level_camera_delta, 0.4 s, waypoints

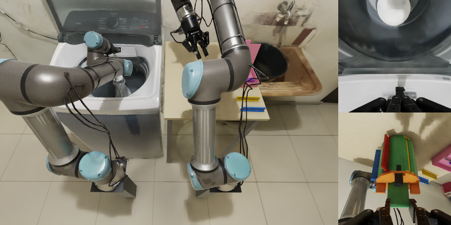R 162 526 631, 42 57 -70, 85 1 52, 36. L -335 723 890, 1 74 67, -100 -1 1, 0. Camera 1611, 1 85 52, 100 -2 0

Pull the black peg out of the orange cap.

R500546500500500500499 L500483465500500500500
